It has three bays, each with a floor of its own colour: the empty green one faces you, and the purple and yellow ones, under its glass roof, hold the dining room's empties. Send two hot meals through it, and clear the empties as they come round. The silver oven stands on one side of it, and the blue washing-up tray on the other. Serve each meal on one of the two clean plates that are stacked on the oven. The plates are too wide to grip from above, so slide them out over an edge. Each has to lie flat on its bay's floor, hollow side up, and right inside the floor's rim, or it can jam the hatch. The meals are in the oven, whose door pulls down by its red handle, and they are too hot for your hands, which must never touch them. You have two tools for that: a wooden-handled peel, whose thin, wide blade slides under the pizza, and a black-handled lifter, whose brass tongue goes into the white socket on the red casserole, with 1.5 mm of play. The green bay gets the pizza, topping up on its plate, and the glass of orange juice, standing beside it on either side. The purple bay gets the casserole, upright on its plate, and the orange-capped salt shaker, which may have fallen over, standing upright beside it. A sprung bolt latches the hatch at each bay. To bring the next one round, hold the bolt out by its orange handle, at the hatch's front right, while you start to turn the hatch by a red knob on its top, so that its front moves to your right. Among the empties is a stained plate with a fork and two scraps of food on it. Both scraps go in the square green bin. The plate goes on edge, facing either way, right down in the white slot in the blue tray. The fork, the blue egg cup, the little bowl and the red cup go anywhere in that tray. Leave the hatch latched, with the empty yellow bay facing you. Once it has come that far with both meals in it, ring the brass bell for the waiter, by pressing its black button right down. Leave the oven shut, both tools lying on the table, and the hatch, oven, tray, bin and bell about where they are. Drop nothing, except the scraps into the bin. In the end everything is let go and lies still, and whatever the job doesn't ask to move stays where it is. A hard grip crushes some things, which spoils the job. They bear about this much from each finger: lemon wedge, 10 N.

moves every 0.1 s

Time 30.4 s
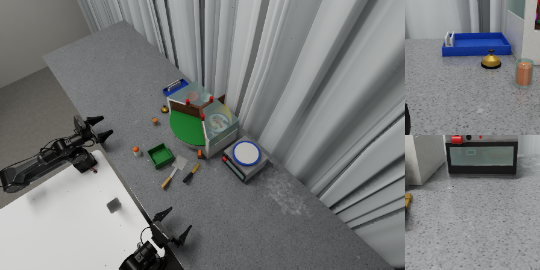C558 R480745303568512573573504432100 L384738419581507559559497419100

R504499505494500505460
R508498510488500511460
R513494517484499514460
R516486522484499514470
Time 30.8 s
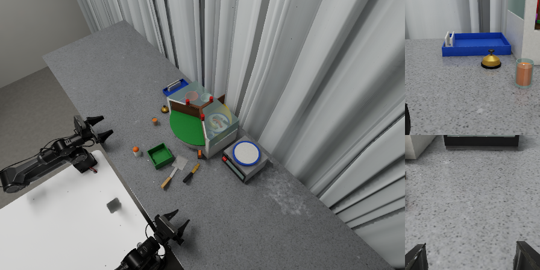C558 R482747306565532569572504431048 L384738419581507559559497419100

R521483528483498513483
R524483533483498513495
R517485525488498508500
R518485526491498507500
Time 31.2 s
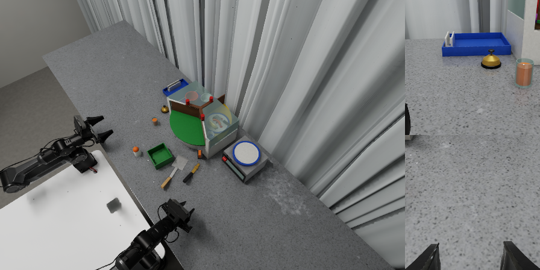C558 R488743314557552563573503432037 L384738419581507559559497419100

R520485528491499506500
R523483531490498506500
R524480533492498505500
R525479534492498504500
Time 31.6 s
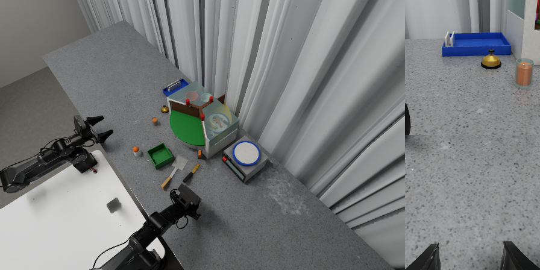C558 R496741324551565557573501432037 L384738419581507559559497419100

R525478535493498504500
R516482524496498502500
R516481523497498501500
R517479525497498501500
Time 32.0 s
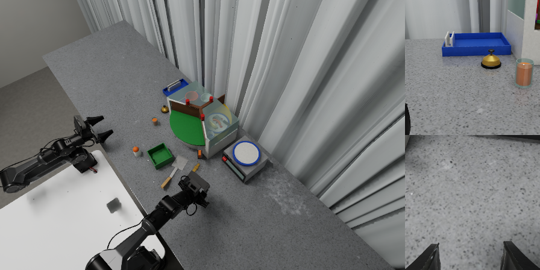C558 R503738333547571553574501433037 L384738419581507559559497419100

R522474531497497501500
R514477522498498500500
R514476522499498499500
R516474524499498499500
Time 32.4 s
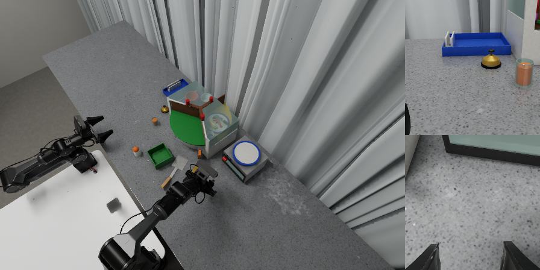C558 R510736342544574551575501434037 L384738419581507559559497419100

R520470529499498499500
R513473520
R511477518500498498500
R511480516500497498500
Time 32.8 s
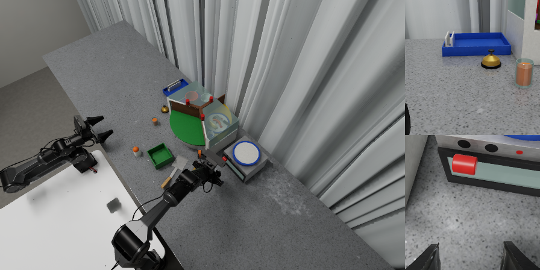C558 R516734351543576549575500434037 L384738419581507559559497419100

R512480517501497498500
R506479510501498497500
R503478508502498497500
R503476507502499497500
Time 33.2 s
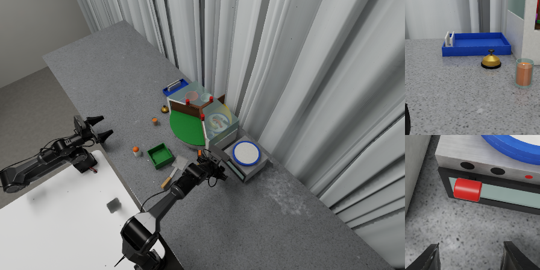C558 R520736356541577548576500435037 L384738419581507559559497419100

R504476506502499497500
R502476505502499497500
R502475503502499497500
R501474503503499497500
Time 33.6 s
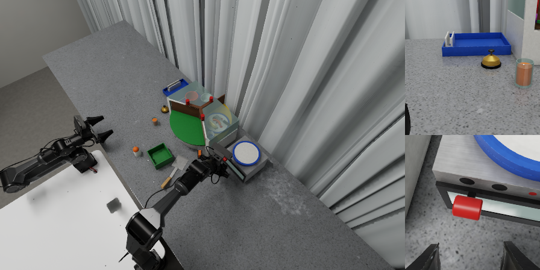C558 R523737359541578548576500435037 L384738419581507559559497419100

R501473503503499496500
R500473503503498496500
R499472501503499496500
R497471498503499496500
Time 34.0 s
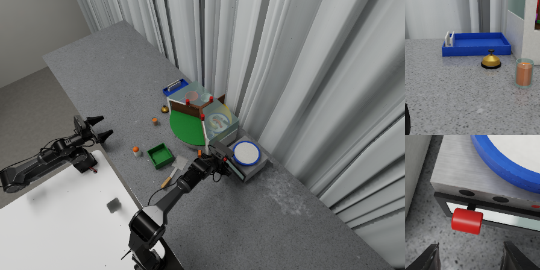C558 R524738361540578548576500436037 L384738419581507559559497419100

R496471497503499497500
R495470496503499497500
R495470496503499496500
R495470496503499496500
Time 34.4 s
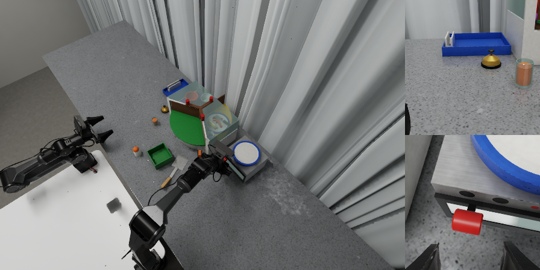C558 R524736361540578548576500436037 L384738419581507559559497419100

R496474497503499496500
R497480498502499497500
R498490499
R500498499
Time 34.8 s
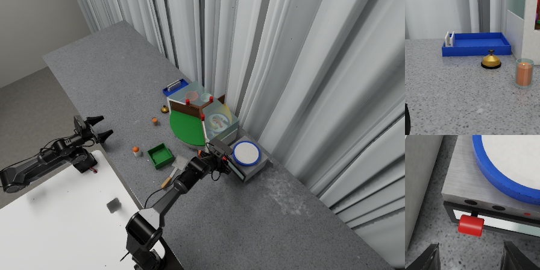C558 R523730360542576550577500436037 L384738419581507559559497419100

hold
hold
hold
R505507505
R508512509
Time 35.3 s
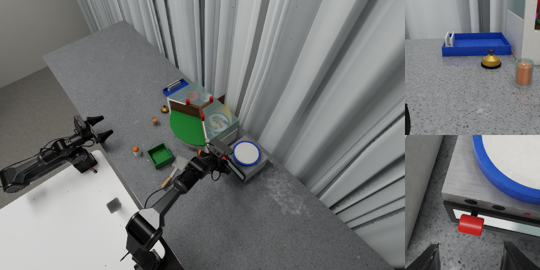C558 R523731361542576550577499436037 L384738419581507559559497419100

R510515511501500499500
R510515512
R509512511
R507512509
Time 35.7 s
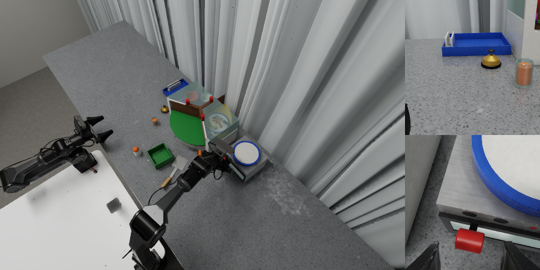C558 R526735363543575550577499436037 L384738419581507559559497419100

R506511508
R505509507
R505508507
R505507507
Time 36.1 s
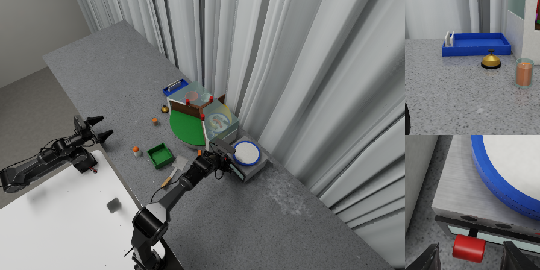C558 R527738365542576550577499436037 L384738419581507559559497419100

R504506506
R503503504
R502501503
R502501502501500500477
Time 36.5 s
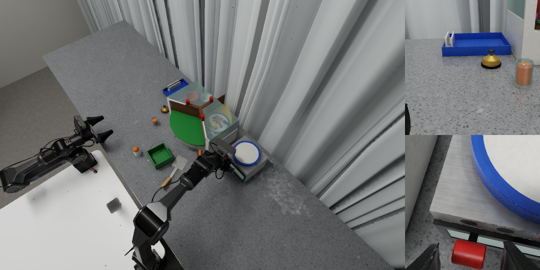C558 R527739365542576550577499436032 L384738419581507559559497419100

R502501502501500500477
R502501502501500500489
R501501502501500500494
R501501502501500500494
R501501502501500500494
R501500502501500499504
R501500502
R501500502
R501500502
R501500502
R501500502
R501500502
R501500502
R501500502
R501500502
R501500502
R501500502
R501500502
R496503498
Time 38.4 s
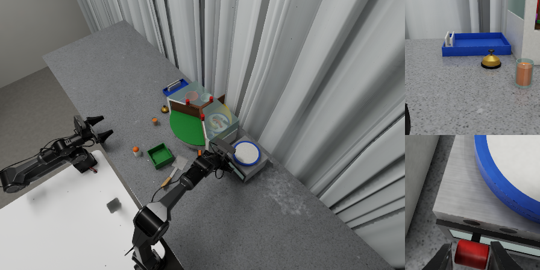C558 R527739366542575550577499437022 L384738419581507559559497419100

R491506494
R485513489500500500500
R480519483
R477527480497500503500
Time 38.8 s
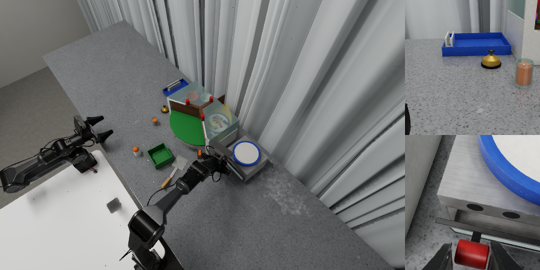C558 R524740363544572553577499437022 L384738419581507559559497419100

R476533480496500504500
R479537482495500504500
R483539485495501504500
R487538488495501504500
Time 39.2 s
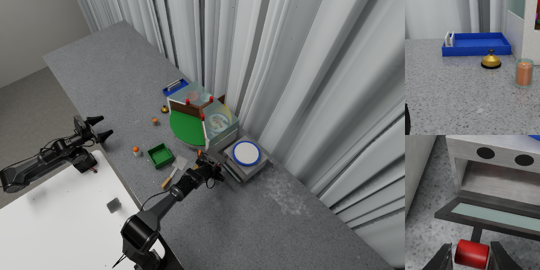C558 R518746359544572553578499437022 L384738419581507559559497419100

R491536491495501504500
R494534494495500503500
R497527497497500502500
R500519500
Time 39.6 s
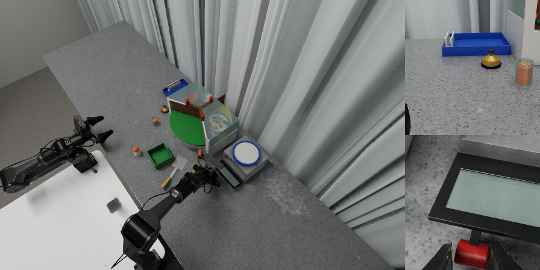C558 R515756356541577550577500436022 L384738419581507559559497419100

R501511501
R502506501
R502506502
R502506502501500497500
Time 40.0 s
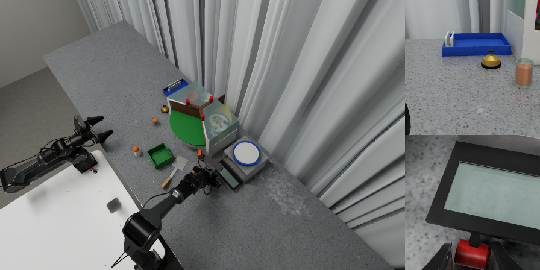C558 R515759356541577550577500436022 L384738419581507559559497419100

R502505502
R502502502
R502501502
R502501502
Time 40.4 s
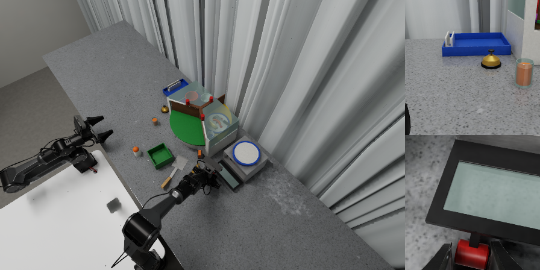C558 R515759356542576550577500436022 L384738419581507559559497419100

R502501502
R502501502
R502501502
R502501502
R502501502
R502501502
R502501502
R502501502
R502501502
R502501502
R502501502500499499514
R502501502500499499514
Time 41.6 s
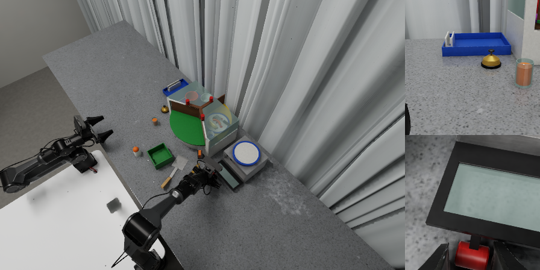C558 R515759357542575551577499437029 L384738419581507559559497419100

R501501501500499499509
hold
hold
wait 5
R495491492
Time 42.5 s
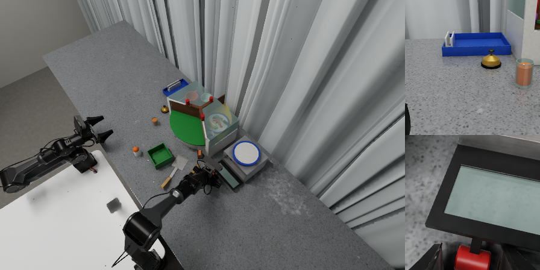C558 R515759357543575551578498437034 L384738419581507559559497419100

R489482484
R490478484497496497500
R494480487495493493500
R499485492493489489500
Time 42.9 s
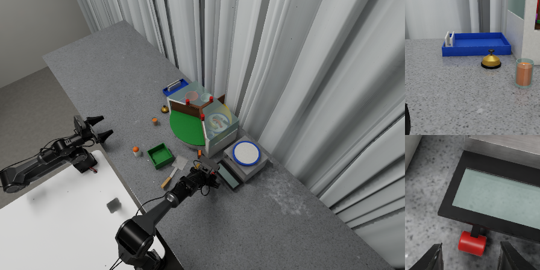C558 R513752354544573553581494442034 L384738419581507559559497419100

R503488496492486487500
R505489498491485485531
R507488499491485484531
R508484501492485483518
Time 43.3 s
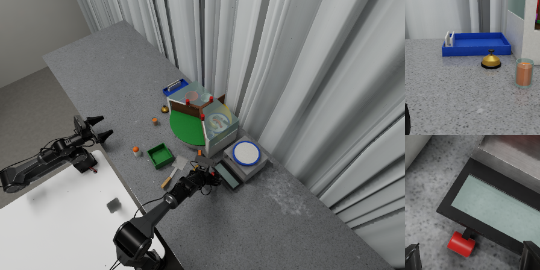C558 R514748354546571554587475458063 L384738419581507559559497419100

R511482502492485482500
R513480504492486482500
R514479505493487482500
R516479505493487481500
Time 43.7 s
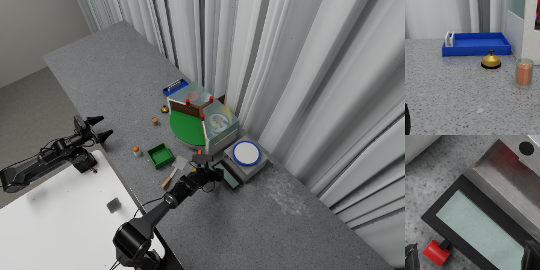C558 R518742355549567556587456476064 L384738419581507559559497419100

R517480505492487481500
R520480506492487480500
R521481507492488480500
R522484507491488481500
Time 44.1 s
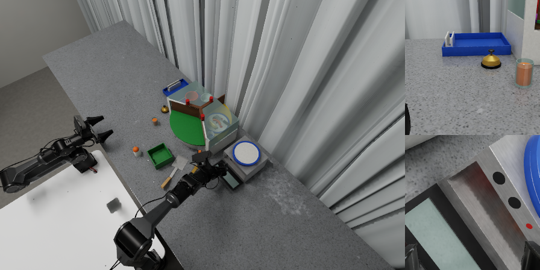C558 R523736357554562558578437494064 L384738419581507559559497419100

R523486507490488481500
R525488507489489481500
R526489508489489481500
R525491508490491483500
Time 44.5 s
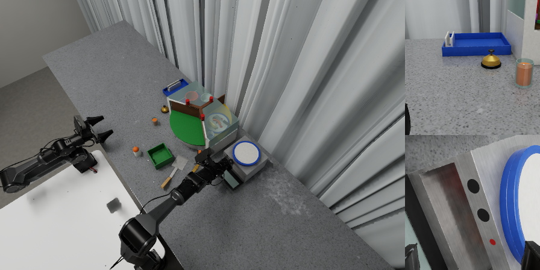C558 R529733360557558558564424513064 L384738419581507559559497419100

R523492507491491484500
R520492505493493487500
R515493504495495491500
R512494503497497493500
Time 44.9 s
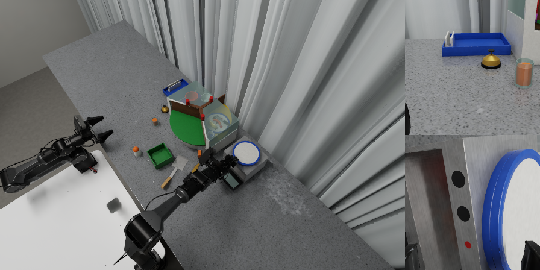C558 R534732361559557557552419526064 L384738419581507559559497419100

R511495503497497494500
R511496503496497493500
R512496503495496493500
R512497502495496493500
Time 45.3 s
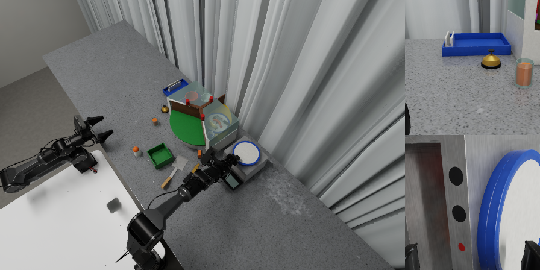C558 R537733362560557557547418533064 L384738419581507559559497419100

R510496501496497494500
R507495501499499496500
R504494501
R503493501
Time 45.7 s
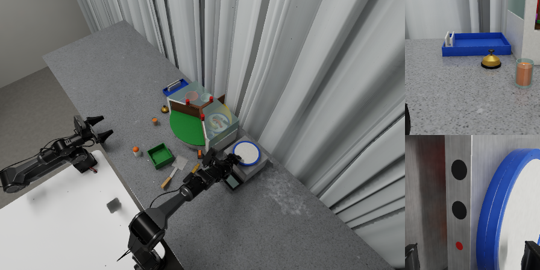C558 R538734362560557556543418537064 L384738419581507559559497419100

R503493501
R503493501
R503494501
R503495501
R502497500
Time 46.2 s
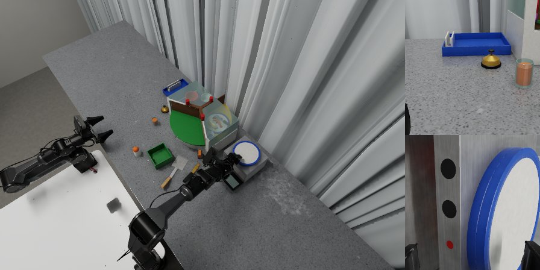C558 R538732363561555557542417535064 L384738419581507559559497419100

hold
hold
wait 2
R507506506
R515511512
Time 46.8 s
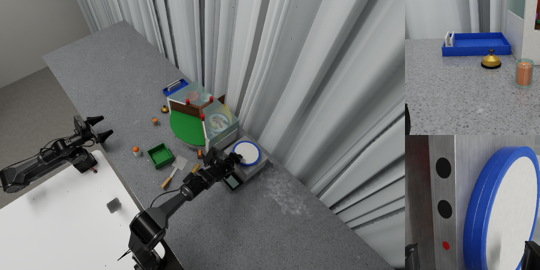C558 R540733364561555557542416535064 L384738419581507559559497419100

R515516513
R512519510
R504519504
R499519500
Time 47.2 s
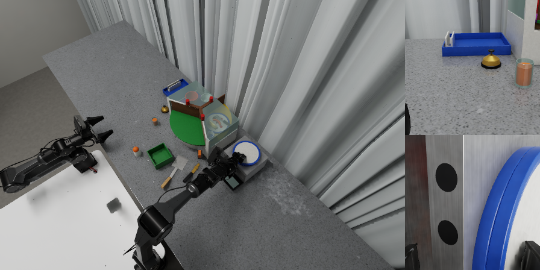C558 R544738367562554557541416535064 L384738419581507559559497419100

R492518493
R486519487498499502500
R481519482496499504500
R478520479495500505500
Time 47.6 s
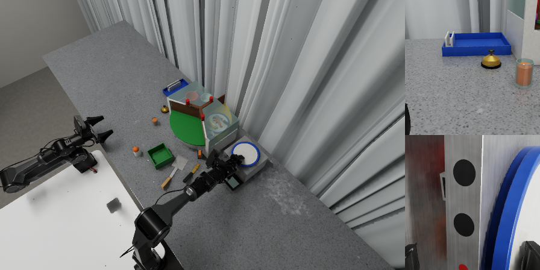C558 R541738364563550559538414533065 L384738419581507559559497419100

R477521478495500505500
R477522478496500506500
R479516480496500505500
R481510483495500505500
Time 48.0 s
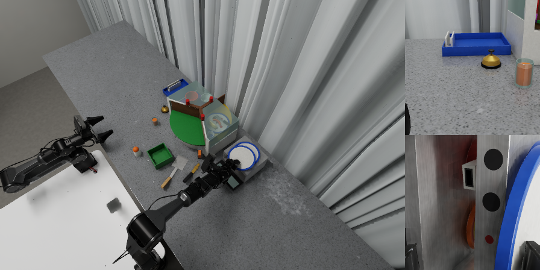C558 R536738359563551559538414533065 L384738419581507559559497419100

R486499488496500505500
R490488491497500504500
R493487494502500498500
R495488496508499492500
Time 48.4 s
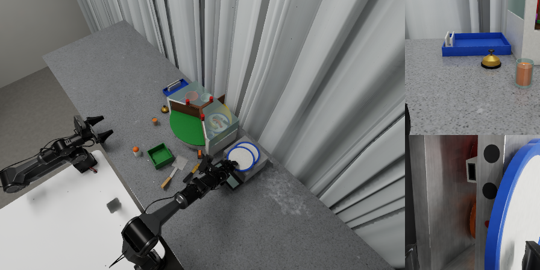C558 R534735357563551559539414534065 L384738419581507559559497419100

R496493497512499488500
R497496497513499487500
R497495497513499486500
R497493497513499485500
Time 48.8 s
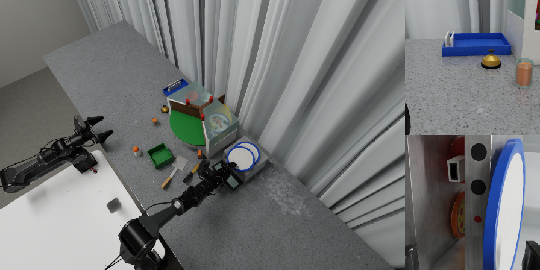C558 R532734355568534565526406522065 L384738419581507559559497419100

R496492496514500485500
R496491495514500485500
R498494496509501490500
R499498497504501495500
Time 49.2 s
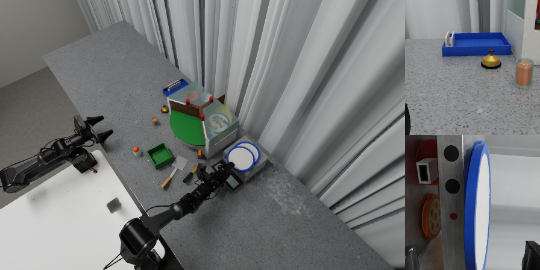C558 R531731354571515569512401509065 L384738419581507559559497419100

R501502498
R500505499
R500505499
R500505499
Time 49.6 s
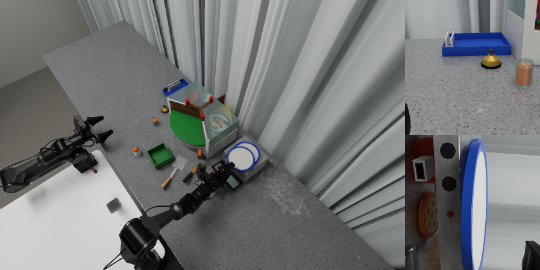C558 R531731353571514569511401509065 L384738419581507559559497419100

R500504500
R500503500
R499502501
hold
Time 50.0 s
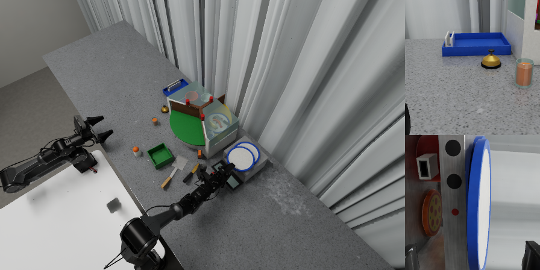C558 R531732353572515568512401509065 L384738419581507559559497419100

hold
hold
hold
R502499503504498496500
R505499506507497493500
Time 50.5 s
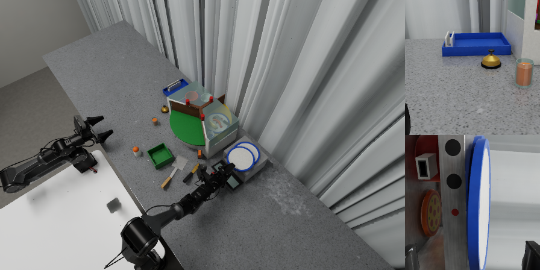C558 R531732354572512569510401507065 L384738419581507559559497419100

R503499506506497493500
R504498505506498494500
R505496504507498494500
R506496504507498494500
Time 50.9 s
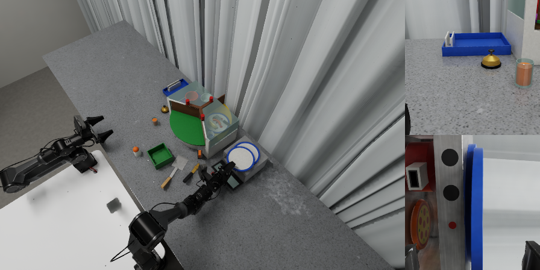C558 R532733356570503571503400501065 L384738419581507559559497419100

R506496505505498495500
R506496505503499497500
R506494504502499498500
R505492502
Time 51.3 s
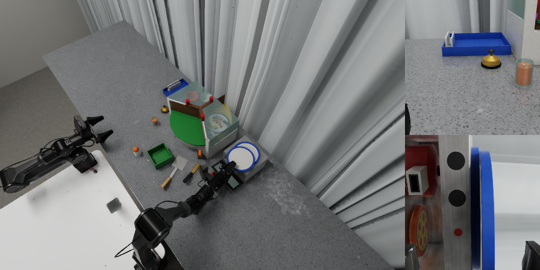C558 R534735357569500572500400499065 L384738419581507559559497419100

R503492501
R502492501
R502491500
R502493500502500499460
